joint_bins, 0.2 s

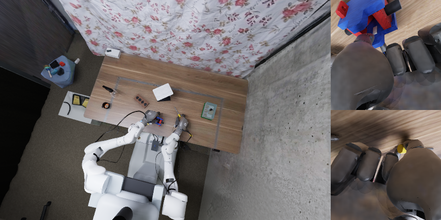R joints -69 1 -19 -106 -57 -43 -4, 541 -162 10, 51 32 -80, -59 80 -6, 13, tips -24 -159 231, -23 -179 231, 0 -139 141, 17 -145 132, 34 -150 121. L joints 43 43 51 -130 47 46 -32, 468 20 75, 0 -30 -95, 100 9 -3, 17, tips -39 154 232, -38 180 231, -8 139 139, 10 147 132, 30 150 125. Camera 310 -83 1305, 19 5 -98, 25 -97 0

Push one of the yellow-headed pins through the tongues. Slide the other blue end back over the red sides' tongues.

128 128 128 128 128 128 128 0 128 128 128 128 128 128 128 128 128 128 128 128 128 128 128 128 128 128 128 128 127 128 56 128 128 128 128 128 128 128 128 128 128 128 128 128 128 128
